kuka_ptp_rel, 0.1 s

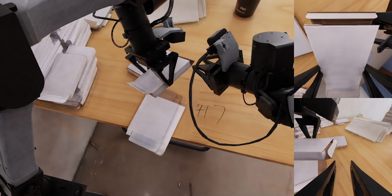R joints 27 105 49 28 -27 -14, 387 -30 99, 50 75 -43, 83 -55 0, 35. L joints -26 123 108 -81 25 10, 326 74 114, -26 -34 -90, -50 -75 43, 87. Camera 40 -10 558, 43 19 -88, 23 -97 -10

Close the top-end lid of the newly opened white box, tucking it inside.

R: PTP_REL {A1 0.18, A2 -0.18, A3 0.22, A4 -0.43, A5 0.12, A6 0.03}
R: GRIP(35.8)
L: GRIP(83.3)
